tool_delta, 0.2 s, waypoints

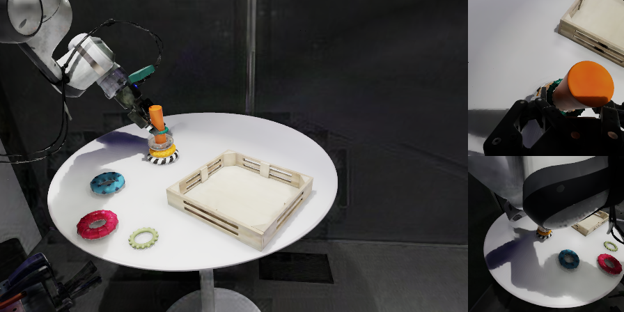R -245 416 927, 62 78 -8, -8 -4 -100, 65. Camera 531, 0 49 87, 100 0 0

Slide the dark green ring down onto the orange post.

R485490520504502502459
